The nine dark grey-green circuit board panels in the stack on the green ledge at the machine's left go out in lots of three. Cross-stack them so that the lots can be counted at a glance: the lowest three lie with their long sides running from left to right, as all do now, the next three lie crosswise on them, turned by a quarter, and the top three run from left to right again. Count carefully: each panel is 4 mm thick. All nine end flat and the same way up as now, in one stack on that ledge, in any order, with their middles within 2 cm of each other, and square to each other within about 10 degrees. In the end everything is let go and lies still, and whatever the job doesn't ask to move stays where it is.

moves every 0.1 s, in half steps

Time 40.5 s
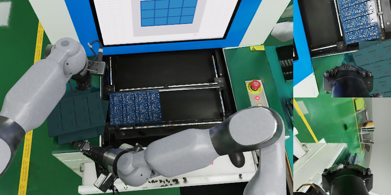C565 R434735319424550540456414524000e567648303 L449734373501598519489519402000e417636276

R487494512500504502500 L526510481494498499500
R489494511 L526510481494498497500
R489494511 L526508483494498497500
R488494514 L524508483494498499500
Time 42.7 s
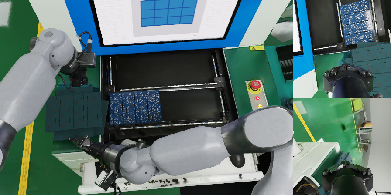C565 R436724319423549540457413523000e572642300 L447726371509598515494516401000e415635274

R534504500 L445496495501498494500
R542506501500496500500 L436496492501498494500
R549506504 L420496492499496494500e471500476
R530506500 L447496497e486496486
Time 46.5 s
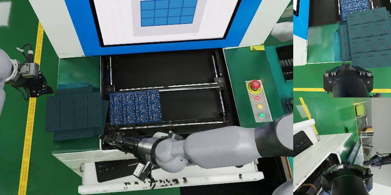C565 R459734323420550534454413520000e591642296 L415736367527595515502515401000e402643267

R495500505 L512500498
R493500505 L512500500
R492500503 L516502502
R492498503 L521502503
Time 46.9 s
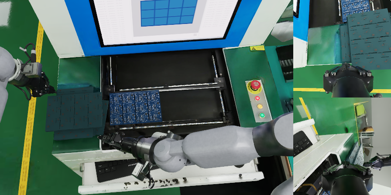C565 R458735323420550534454413520000e590642297 L417736367526595515502515401000e403642267

R490498503 L523500503
R488498502 L525500503
R490500501 L527500503
R494500503 L520500501
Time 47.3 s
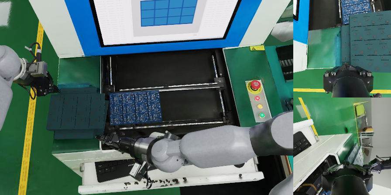C565 R456734323420550534455413520000e588642297 L420736368526595515502515401000e403642268

R495500505 L518500502
R492498503 L518500502e508488503
R492498501 L520498501e510488503
R494498503 L518500500
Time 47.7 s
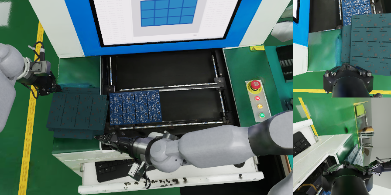C565 R455735323420550534454413520000e588642298 L422736369526595515502516401000e405640269

R492498503 L520500501
R494498503 L518500500
R496500502 L514500498
L510502499
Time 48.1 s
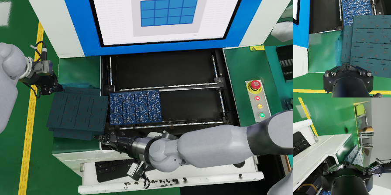C565 R454735324420550534454413520000e587643298 L424736369525595516502516401000e406640269

L510502499
L510500499
L506502497
L504502498
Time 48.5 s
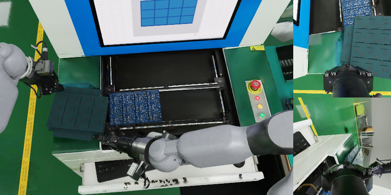C565 R454735324420550534455413520000e587643298 L425735369526595515502516401000e406640270

hold
hold
hold
R507490495 L492492503
R517480488 L483482508
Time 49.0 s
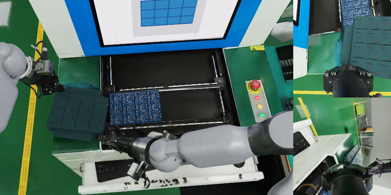C565 R455733323420550535455413520000e588642297 L424735369527595514502515401000e405640269

R520458495498498496500 L478456503504500498500
R519442504497498494500 L477434495503498496500
R519450536499500496500 L474448469503498496500
R525480553497500494500 L471474449506500497500
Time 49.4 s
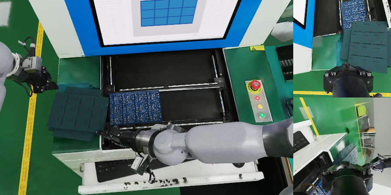C565 R459725326422553532451415521000e593635293 L421726365530594516503516401000e402637264

R526494563 L470494441
R527496567499502496500 L472496441500500498500
R529502567 L472496439
R530498577501502496500 L465500432502500500500
